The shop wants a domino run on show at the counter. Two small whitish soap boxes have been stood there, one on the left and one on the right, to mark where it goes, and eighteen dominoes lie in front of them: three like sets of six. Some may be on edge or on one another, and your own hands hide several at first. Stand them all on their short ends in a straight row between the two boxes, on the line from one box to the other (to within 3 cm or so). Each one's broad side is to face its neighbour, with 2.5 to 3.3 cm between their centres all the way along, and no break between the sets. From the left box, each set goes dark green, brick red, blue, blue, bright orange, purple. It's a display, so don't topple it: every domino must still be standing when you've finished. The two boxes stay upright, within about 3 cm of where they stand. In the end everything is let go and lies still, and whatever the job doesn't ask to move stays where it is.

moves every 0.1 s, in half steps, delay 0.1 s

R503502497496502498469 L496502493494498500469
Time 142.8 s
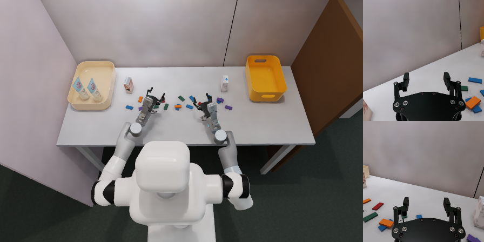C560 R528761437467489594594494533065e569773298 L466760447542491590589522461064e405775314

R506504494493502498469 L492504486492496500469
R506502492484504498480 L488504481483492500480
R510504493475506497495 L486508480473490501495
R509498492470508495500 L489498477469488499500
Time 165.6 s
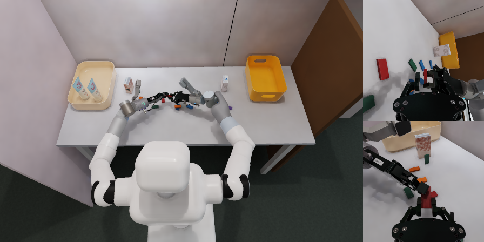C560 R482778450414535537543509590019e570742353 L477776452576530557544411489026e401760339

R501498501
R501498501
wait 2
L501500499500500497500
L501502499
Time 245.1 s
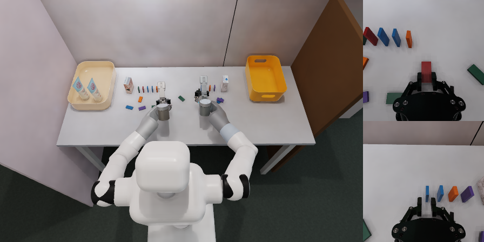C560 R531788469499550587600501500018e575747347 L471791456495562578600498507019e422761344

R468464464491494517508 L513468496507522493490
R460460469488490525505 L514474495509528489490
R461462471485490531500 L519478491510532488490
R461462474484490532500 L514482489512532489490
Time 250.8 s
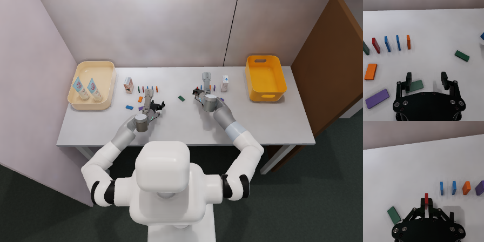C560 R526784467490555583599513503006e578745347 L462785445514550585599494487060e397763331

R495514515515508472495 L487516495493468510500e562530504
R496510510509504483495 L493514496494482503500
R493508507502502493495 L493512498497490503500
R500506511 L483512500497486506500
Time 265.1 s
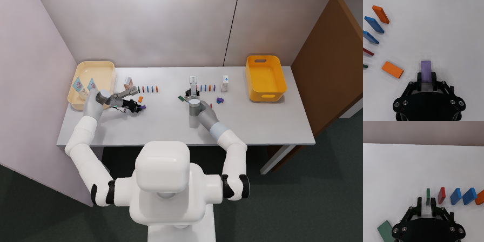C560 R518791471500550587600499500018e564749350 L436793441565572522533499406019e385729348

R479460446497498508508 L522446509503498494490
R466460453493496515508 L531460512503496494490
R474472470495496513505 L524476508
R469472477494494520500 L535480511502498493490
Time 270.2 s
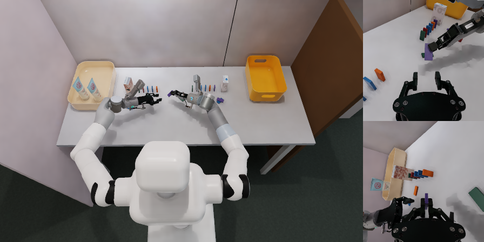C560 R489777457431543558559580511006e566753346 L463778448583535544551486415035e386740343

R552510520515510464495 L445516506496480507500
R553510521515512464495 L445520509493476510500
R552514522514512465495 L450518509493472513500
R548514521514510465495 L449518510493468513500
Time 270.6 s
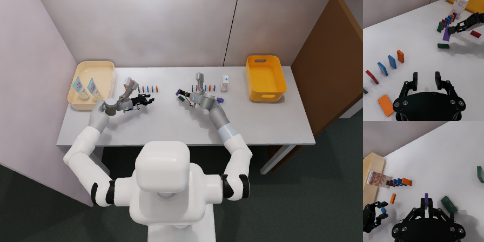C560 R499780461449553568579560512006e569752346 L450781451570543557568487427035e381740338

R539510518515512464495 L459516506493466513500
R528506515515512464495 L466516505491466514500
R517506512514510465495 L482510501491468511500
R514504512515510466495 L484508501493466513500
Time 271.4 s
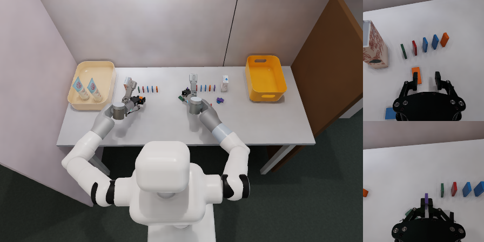C560 R511784467493553584599510503006e565751349 L436786455525560576596497471035e380744335

R503504511506504483495e474504505 L500508500496488504500
R497508508503502494495 L503504500499494501500
R504508513 L494508500499494501500
R501508513502500496495 L494510500497492503500
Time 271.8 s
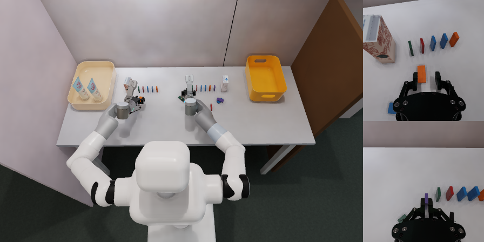C560 R511786470499550586600501500006e560751350 L434788455516562577598500480035e383747336

R501502510 L499508499
R498502510 L500508500
R500502511 L493510501500498500500
R500504511 L489510500
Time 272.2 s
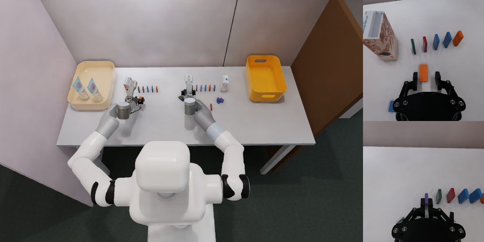C560 R511787471500550586600500500006e559750351 L433789456514562577598500481035e383747336

R501500507 L494508497
L496504498
hold
hold
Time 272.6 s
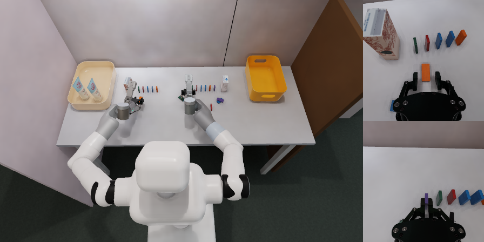C560 R511788472500550587600500500006e558750352 L432789456514562577598500482035e383748336

R500506508 L500514503
R500512514 L498526504499500501500
R500516511 L504534502
R500514511 L507532502
R500510508 L507526502
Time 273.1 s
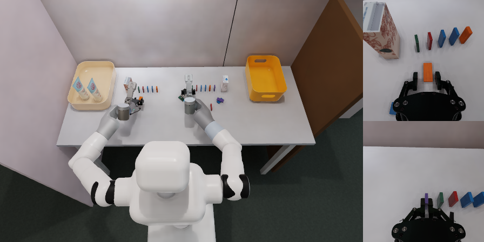C560 R511790475500550587600500500006e556749352 L432795457513563577598501482035e384748336

R498506507 L504518502
R498504504500502500514 L504508499499500499465
R501504501500502500514 L504504499499500499465
R500502500500500500510 L504504499500500500478
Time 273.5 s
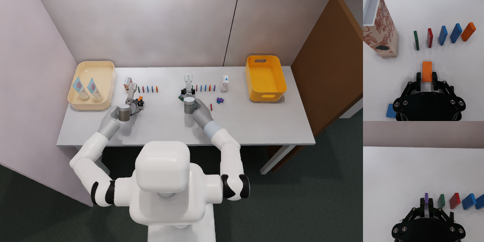C560 R511791476500550587600500500017e555749353 L432796457513563577598500482018e385749336

L504502499500500500484
R500494489 L504490499500500500484
R502486479 L504476499500500500484
R501478463 L516456499500504497490
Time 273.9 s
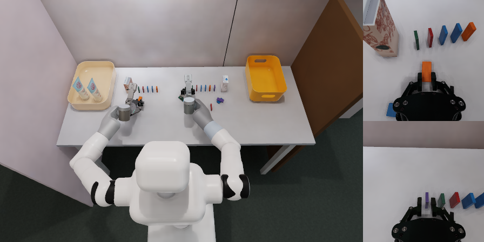C560 R510789473500550587600500500019e557750352 L432794456513563576598501483018e384748336

R500468453497500503500 L521444499502508496490
R485460456496498510508 L538446497506512492490
R478456463494496514508 L548454493507514490490
R470454468491494522505 L557466490507520487490
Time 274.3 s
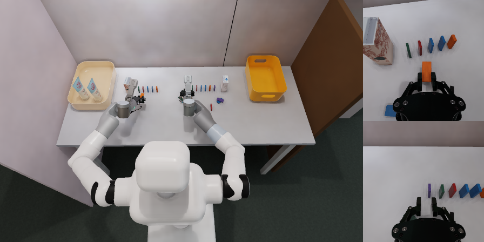C560 R507782464496553585600505502025e562752349 L439785456522561576597496475018e383746336

R467454471488492528500 L560470490509524483490
R464454474485492531500 L557476490509526483490
R462456475485492534500 L558480489510530482490
R458458479485492536500 L555482491512530480490
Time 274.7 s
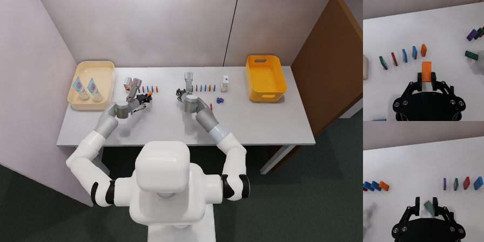C560 R499773458478559578596527506026e563752348 L453778453546550573588486455018e382746336

R457464481484490535500 L551486493510530482490
R466472485484490535500 L544490494509530480490
R476480490484490535500 L537490495509530480490
R483488494484492535500 L527496496509530480490
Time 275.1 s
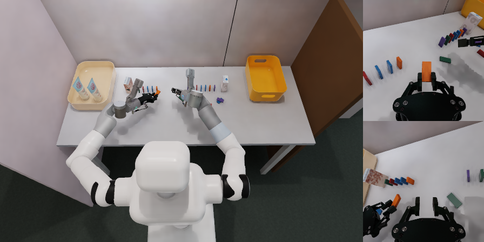C560 R490767454456559568585552509026e562753348 L463775451569536563572478434018e383745338

R485490495484492535500 L524496499510530479490
R483494497482490534500 L520498500509526483490
R483496497482492534500 L521496502507522485490
R482496498485494531500 L524492502507518487490
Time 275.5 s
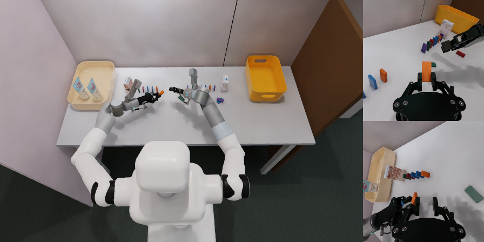C560 R486766453437554557568573507026e561753348 L467772450585520549553474419018e388746342

R482500498488494525500 L523494501504514490490
R490504498493496513500 L514496500503508494490
R493504501496498507500 L513498502500504497490
R489500500497498508500 L516496499500506497490
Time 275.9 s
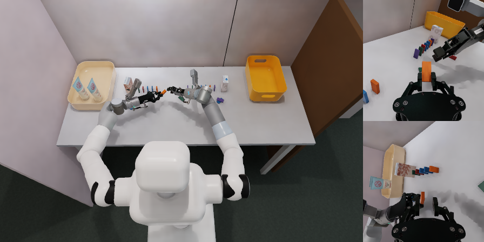C560 R482766452429549551559581504026e559753348 L470771450589515543546474415018e393746345

R489502500497498508500 L520492498503506497490
R493502501497500506500 L513496499
R493504501 L513496499
R490504501 L516494499
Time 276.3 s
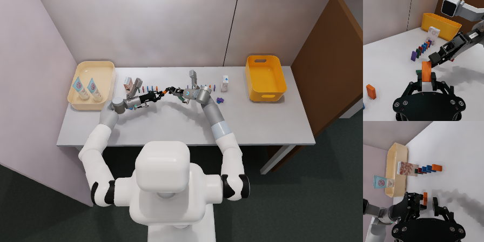C560 R480767452428547550556582504026e559753348 L472770451590514542544474414018e394746346

R493506501 L517494498
R496506501 L513496496
R497506500 L509498497
L507500499
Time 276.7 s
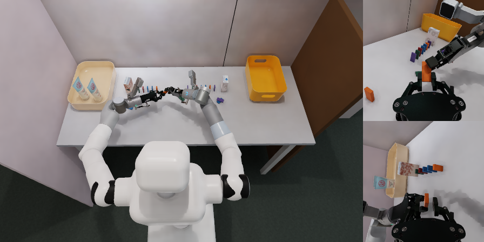C560 R479767452428547550556583503026e558753348 L473769451590514542544475414018e394746346

L506500497
L506500497
L504500499
L504500499
L504500499
L504502499
L504500499
L504500499
L504500499
L504500499
R500500500500498500475 L504500499
R500502500500498500475 L504500499
R500502500500498500486 L504500499
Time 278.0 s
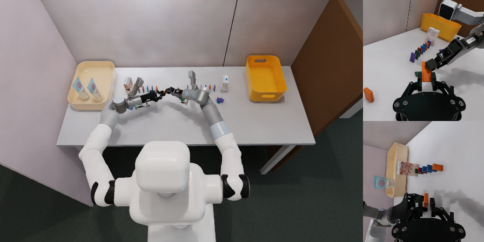C560 R479768452427547550556583504007e558753349 L474769450590514542544474414018e394746346

R500500500500498500495
R500500500500500500495 L501500499499500499519
R500500500501500499495 L501500499499500499519
R511500506 L494500494500500500515
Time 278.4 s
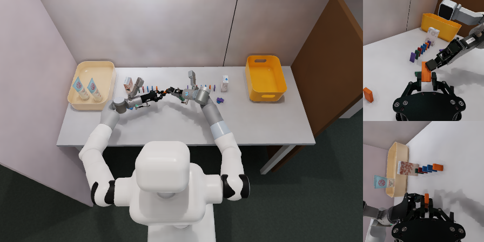C560 R479768452427547550556583504007e558753349 L474769450590513542544474414032e394746346

R524498510 L483500491
R541502519504504490495 L473502492
R546506525509506483495 L473504492
R543510522512508475495 L476502492499496501500
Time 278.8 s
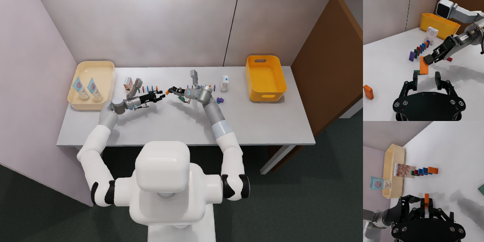C560 R486770456433551553563577506007e560752349 L471769448590514542544474414035e391746344

R542516521515510469495 L476502492498492504500
R538518519518510466495 L476500492498490504500
R536524518518510466495 L478500491498492504500
R532528516518510466495 L478500491498490507500
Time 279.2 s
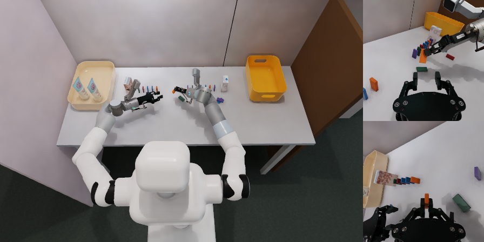C560 R493774460449557564579561508007e562751349 L468769447587516546549475417035e387746340

R532530516516510465495 L476498492497486508500
R525526515515510466495 L478496491497486508500
R522522515515510466495 L478496491497486508500
R512516513518508466495 L479496492497484508500
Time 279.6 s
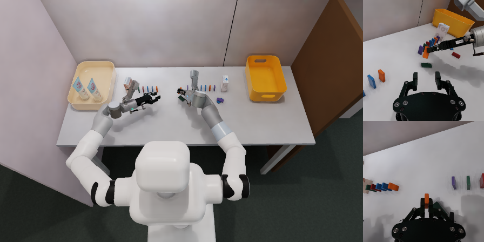C560 R501781464472559576594535507007e561752349 L463769446579524556561477424035e381745335

R508512512518508466495 L479494492497484508500
R507514510515510466495 L479494490498488507500
R507514513516510468495 L478494491498488507500
R502512514515508472495 L479496492497490506500
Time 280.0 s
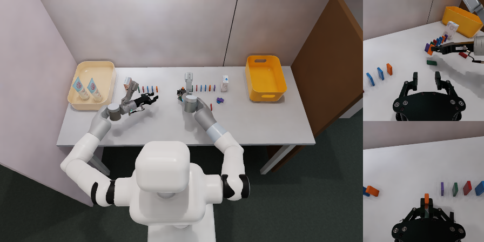C560 R503784467492554584599510502007e558752350 L460767444572529563569479431035e377744331

R505514514510506476495 L482492493498492504500
R501506510506504486495 L483496497500494503500
R501504510503502494495 L486498497
R500504514 L483498497499496501500
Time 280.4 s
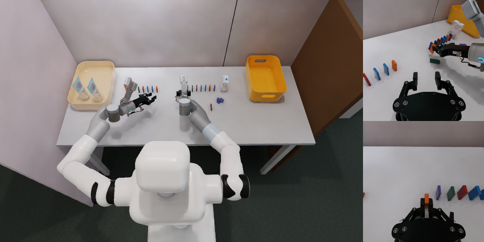C560 R503786469499550586600501500007e555751351 L458766443570530565571479433035e375743329

R501506513 L483496497
R500502508501500499495 L489498497
R500500508 L487498498500498503500
R500504511 L484496498
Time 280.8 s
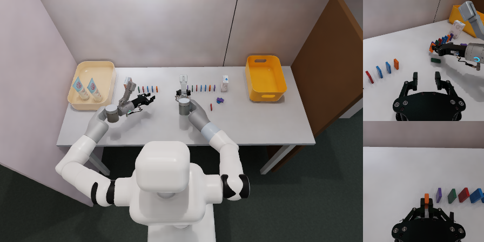C560 R503787471499550587600501500007e553750352 L456766443569531565572480434035e374742328

R501504513 L484494498
R501500507 L489496500
R500496503 L494500500
R500496503 L494500500
